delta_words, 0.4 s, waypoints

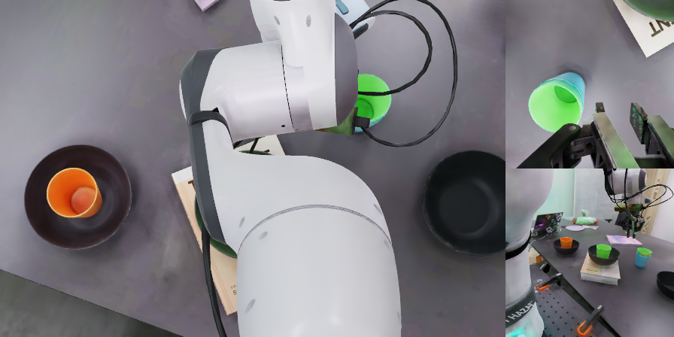R 87 887 312, 17 99 0, -96 16 21, 31. Camera 1061, 0 98 22, 100 0 0

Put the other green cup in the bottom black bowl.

R right 48 down 24 away 22 tipnear 2 ccw 1 tipleft 2 open 1
